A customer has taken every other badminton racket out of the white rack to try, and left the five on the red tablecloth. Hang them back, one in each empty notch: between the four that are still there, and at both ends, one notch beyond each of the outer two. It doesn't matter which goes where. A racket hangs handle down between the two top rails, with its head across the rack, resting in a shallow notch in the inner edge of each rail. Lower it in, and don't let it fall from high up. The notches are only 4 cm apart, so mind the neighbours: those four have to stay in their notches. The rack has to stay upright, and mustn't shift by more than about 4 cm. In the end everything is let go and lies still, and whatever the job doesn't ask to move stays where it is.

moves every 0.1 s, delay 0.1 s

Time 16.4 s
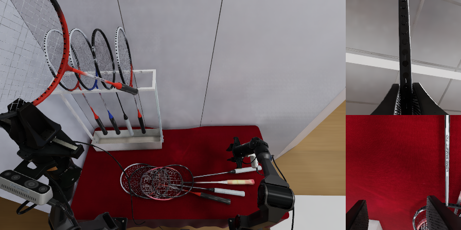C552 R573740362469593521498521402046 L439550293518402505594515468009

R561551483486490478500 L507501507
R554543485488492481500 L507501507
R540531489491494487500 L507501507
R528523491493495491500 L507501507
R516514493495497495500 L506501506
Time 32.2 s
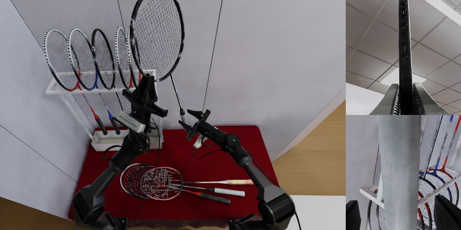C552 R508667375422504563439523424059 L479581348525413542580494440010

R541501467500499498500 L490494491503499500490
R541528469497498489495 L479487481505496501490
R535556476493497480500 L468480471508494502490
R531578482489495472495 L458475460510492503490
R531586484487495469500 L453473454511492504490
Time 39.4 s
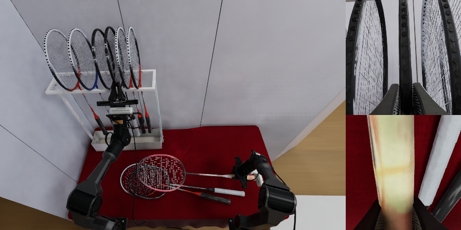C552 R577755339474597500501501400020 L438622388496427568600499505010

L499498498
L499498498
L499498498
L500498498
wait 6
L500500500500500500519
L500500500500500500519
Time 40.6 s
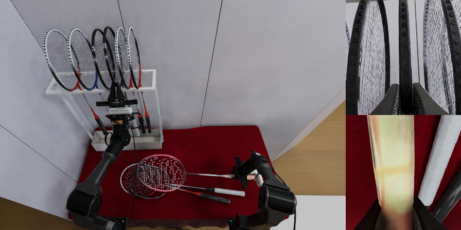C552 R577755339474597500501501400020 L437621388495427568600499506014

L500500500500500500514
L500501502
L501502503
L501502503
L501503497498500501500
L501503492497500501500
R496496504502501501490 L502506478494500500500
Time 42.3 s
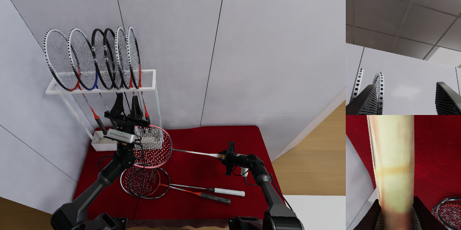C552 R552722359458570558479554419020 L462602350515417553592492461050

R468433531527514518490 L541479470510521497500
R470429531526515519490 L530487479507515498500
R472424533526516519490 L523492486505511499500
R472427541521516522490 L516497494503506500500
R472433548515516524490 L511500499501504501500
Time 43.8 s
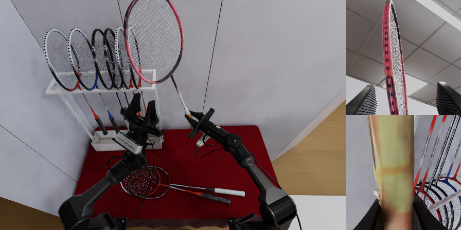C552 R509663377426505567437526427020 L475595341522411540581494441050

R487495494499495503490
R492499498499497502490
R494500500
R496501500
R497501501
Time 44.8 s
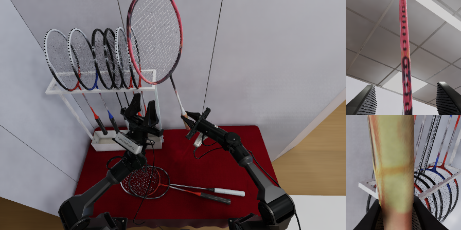C552 R506662376422504563440524424020 L475595341522411540581494441050

hold
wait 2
L501495502
L503489504
L504479507501501499500
L505472509
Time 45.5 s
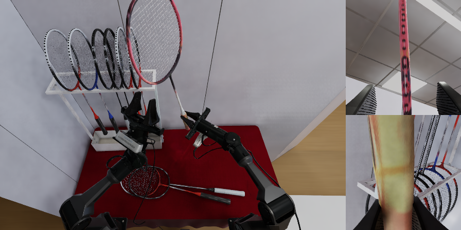C552 R506662375422504563440524424020 L475593342523411539580494441050

L505471511501500499489
L505473511500500500489
L502480510500500500483
L501486508500499500488
L499493506500499500466
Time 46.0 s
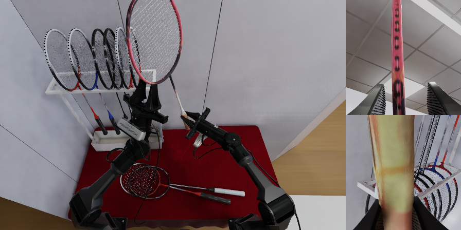C552 R506662375422504563440524424020 L479583345523411538580495440029

L498497504500499500471
L497499503500499499486
L498499502500499499490
L498499502500499500490
L497499502500499500490
L498499502
L498499502
L498499501
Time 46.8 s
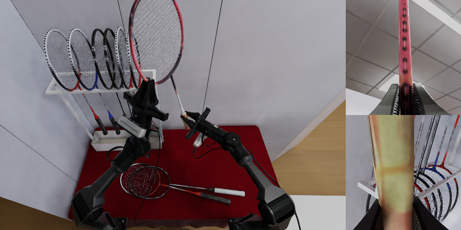C552 R506662376422504563440523424020 L479582346523411538580495440010

L498499500
L498499500
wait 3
R500500500500500500540
R500500500500500500540
R500500500500500500532
R500500500500500500512 L500499497
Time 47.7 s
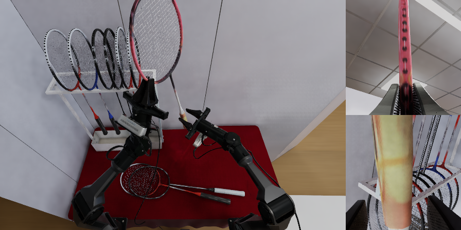C552 R506662376422504563440523424058 L479582347523411539581496442010

L500499497
L499499497
L499499498
R506500496 L499499498
R512500491 L499499498
R526502477501499498495 L494497496
R538506466502498496495 L489495493501499500490
R525524461509490485495 L476489485503496501490
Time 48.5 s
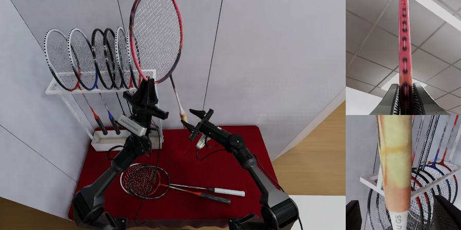C552 R513661370422503563440525424055 L478582346523411539580495441010

R508540462516483475500 L464484478504493502490
R494554465521477468500 L452480470506490503490
R490560466523475467500 L445478464507488504490
R492562467525474467494 L443479459507486504490
R494565468525473468494 L445481458507485504490
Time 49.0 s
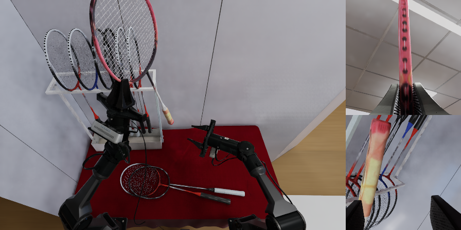C552 R514677356411519542478561424050 L458573334520408534588501452010

R499568470524472468494 L448483457507484503490
R502569471524472469500 L451486457507484503490
R507569472524470470500 L455488456507483502490
R511569472524469471500 L457489455507482502490
R515568472523468472495 L461488452508481501490
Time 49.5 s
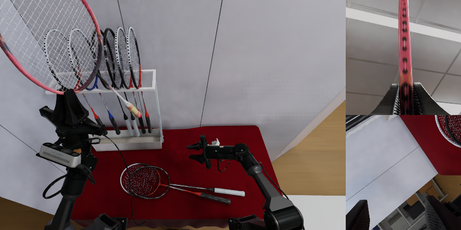C552 R514701345413546518533582453044 L435565314513404525596507474010

R519567472523467472495 L464487449508481500490
R523566473522466473500 L471482445512484499490
R527564474521465474500 L475478442515486498490
R530562475520463475500 L484480453515492498490
R533559475519462475500 L490483464515496498490
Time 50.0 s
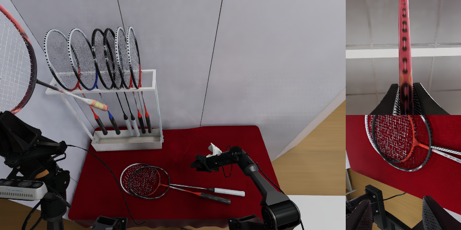C552 R523724337430571502571570503040 L421557290506401509600506498010

R537556477519461476500 L496490482511499499490
R540554479518460476500 L498494500506499499490
R543551482517460477500 L499498511
R545549485517460477500 L499500514
R547546487516459478500 L500501513
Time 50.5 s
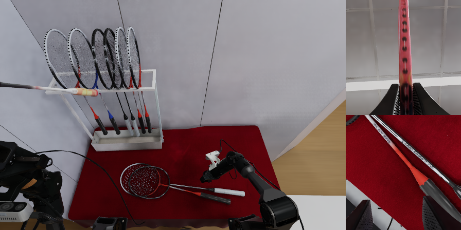C552 R538742331457590493572539558040 L420554282505400497600505498010

R548544489515458478500 L500501511
R548540491514458478500 L500501511
R548538493513459479500 L500501511
R542531495511464482500 L500500510
R537526496509468485500 L500500507
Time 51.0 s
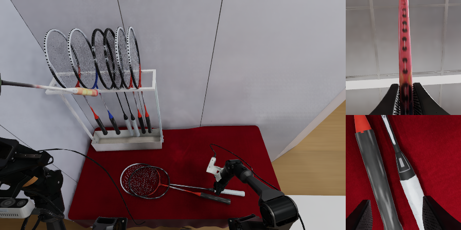C552 R555755329486599497536508593040 L420554284505400498600505499010

R527518497506477489500 L500500504
R520513497504483492500
R512508497502491495500
R508506496500495497500
R506505496500497498500
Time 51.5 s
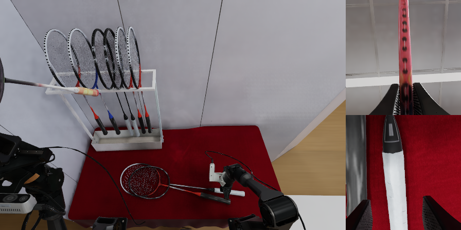C552 R560759329495600502515499599040 L420554285505400498600505499010

R505504495
R505504495
R505504495
R504502497
R502501498
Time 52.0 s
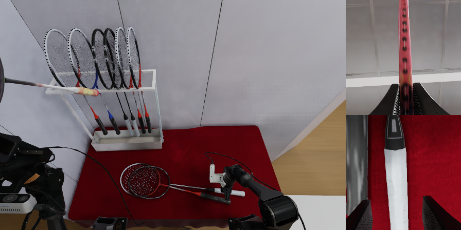C552 R561760328497600501513499599040 L420554285505400498600505499010

hold
hold
hold
hold
R500500500499506500500 L500499500501501500490
R500501500499512500500 L500499501
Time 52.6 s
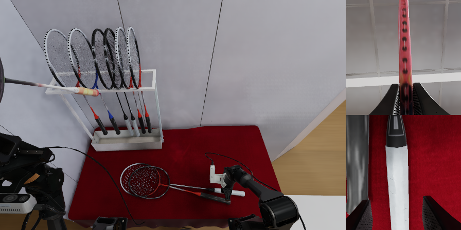C552 R561760328497600501513499599040 L420554285505400498600505499010

R500501500499522500500 L499497508503502500490
R500502500499529500500 L499496516504502500490
R500503500499534501500 L498500532503501499490
R500503500498535501500 L498504546
R500503500498535501500 L497509555497499498490
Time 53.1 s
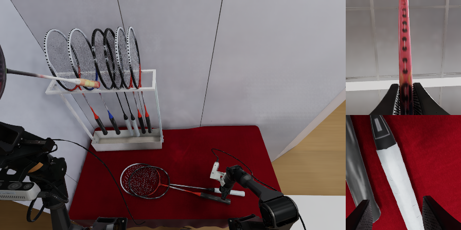C552 R562761328497600502544499590040 L420553291505400494600505498010

R499504500498536501500 L497511558494498498490
R499505500498536501500 L497514558492497498490
R499505499498536501500 L498516557492497498490
R499505498497536501500 L498519560491497498490
R499506498497536501500 L499522562490497498490
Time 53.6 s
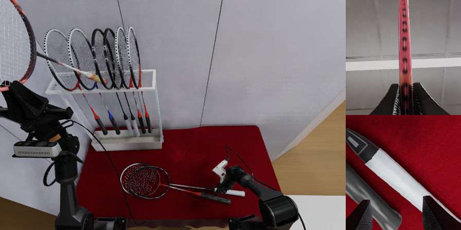C552 R562761328497600503583501555040 L419558319502400505600502500010

R499506499497536501500 L498528566489498498490
R499506499497536501500 L497531563489499499490
R499506499497536501500 L497537562489499499490
R499506498498536501500 L497541561488499499490
R499506498498536501500 L497547559486499499490
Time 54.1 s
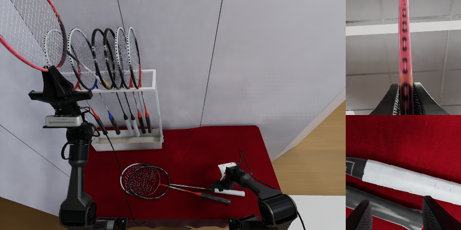C552 R562762327498600503599502515040 L419571344500402521600500501010

R499507499497536501500 L497550556485499499490
R499507499497536501500 L497553551485498499490
R499507499497536501500 L498554548485498499490
R499507499498536501500 L498556542485498499490
R499507498497536501500 L498557537485498499490
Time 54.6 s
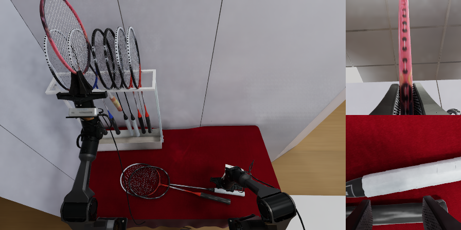C552 R562764327498600503592503462040 L418596370498411546600499502010

R499508498497536501500 L498553533486498499490
R499508498497536501500 L498549530486498499490
R499509498497536501500 L498540524488499500490
R499509498497536501500 L498533520490499500490
R499510498497536501500 L499522513493500500490
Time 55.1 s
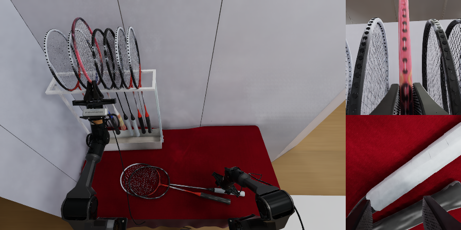C552 R562766327498600502564503423040 L418617384497423563600499504010

R500511498497536501500 L499515508495500500490
R500512498497536501500 L499508503
R500512498497536501500 L499503500
R500514497497536501500 L498500498
R500516497497535501500 L499499498
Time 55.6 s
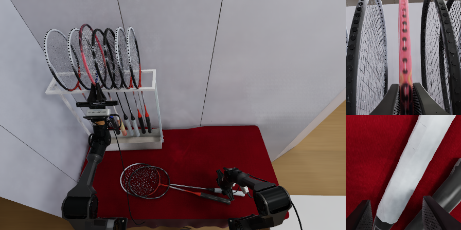C552 R561770327497600502521503402040 L418621386497426567600499504010

R500519497497531500500 L499500498
R499520498498527500500 L499499498
R500518498498518500500 L499499498
R500516498498510500500 L499498497
R500510497498504500500 L500498497
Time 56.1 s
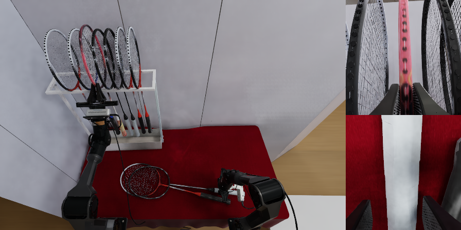C552 R560776327497600503488503401040 L417622387496426567600499504010

R501507496 L500498497
R501504496498501499460 L500498498
R501504496498501499460 L500498498
R501504496498501499475 L500498498
R501503496497501499477 L500498499
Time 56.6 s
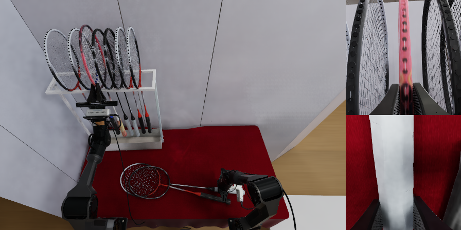C552 R560777328497600503488503401023 L417622386496426567600499504010

R501503496497501499477
R501503496498501499477
R501503496
R501503496
R501503496
R501503496
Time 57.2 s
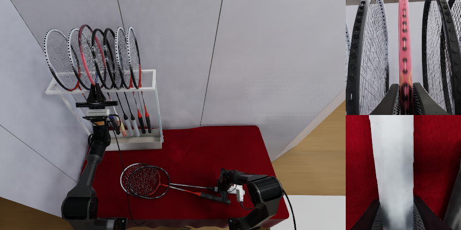C552 R560777328497600504487503401023 L417621386496426567600499504010

R501499496
R501495496
R501484496498501501490
R500474496498501503490
R499462499500499508490
R496454504502499512490
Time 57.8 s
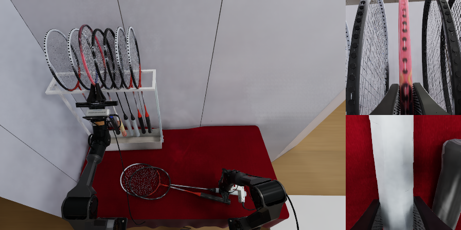C552 R562772325496600500487499401023 L417622386496426567600499504010

R494454506504499516490
R494456506504499518490
R494466505504499515490
R494473506504499512490
R495482506503499507490
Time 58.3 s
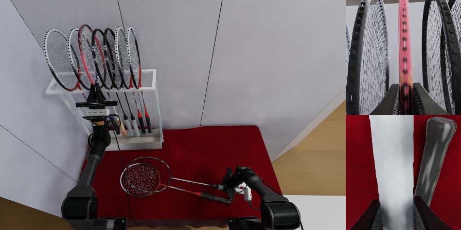C552 R562759325478597501486498401023 L417621386496426567600499504010

R496488506503499505490
R496491507503499503490
R496491507504499502490
R496491507503500502490
R496491507503500502490
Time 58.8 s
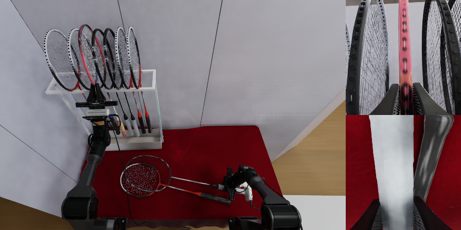C552 R561757325475597502487498401023 L417621386496426567600499504010

R497493505503500502490
R498496503
R499498502
hold
hold
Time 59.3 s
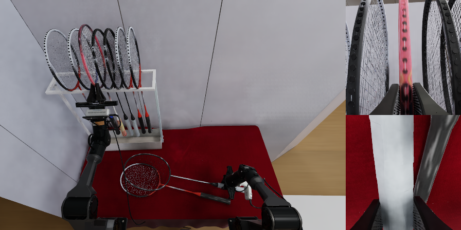C552 R560755326474596504487501401023 L417621386496426567600499504010

hold
hold
L500500500500500500518
L500500500500500500518
L500501500500500500514
L500502500
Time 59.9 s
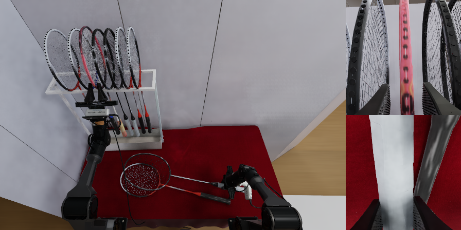C552 R561755327474596504487501401023 L417621386496426567600499504027

L500502500
L500502500
L500503496
L500503491498500500500
L501505477495500500500
L502507466492500500500
R498497503502500501490 L514504458492504499500
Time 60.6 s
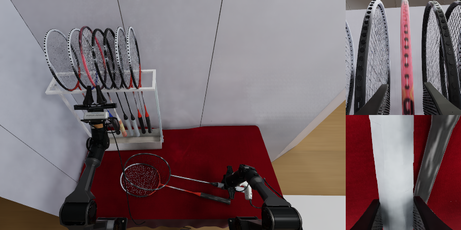C552 R561755327474596504487501401023 L417621378496427568600499504027

R495493507505501502490 L525499456494507499500
R488482518512502504490 L543487464500514498508
R483472528518503507490 L555479473504518497508
R477460539525505509490 L562474478507521496512
R474453544529506511490 L564470477508521496508
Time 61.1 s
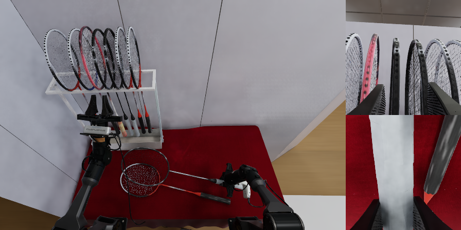C552 R556748333468593520484515402023 L434613362507425566599496484039

R473446546531507512490 L564469475509521496511
R474441546532507513490 L564471474509521495508
R476436545532508513490 L564474474509521495500
R477432545531509514490 L562476472508520495500
R479427543531510514490 L554481475507517496500
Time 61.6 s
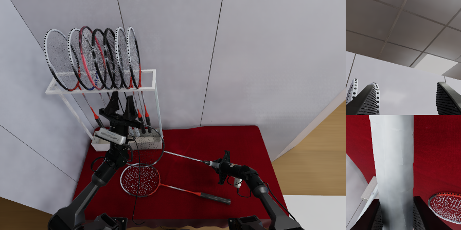C552 R546729348457572554471546416023 L458600350519416551590494456050

R480424542530511515490 L547485477505514497500
R482421541529513515490 L534491485503509498500
R484420541527514515490 L526495491502506499500
R482427546520514517490 L516500498501503500500
R479436551513514519490 L510502501
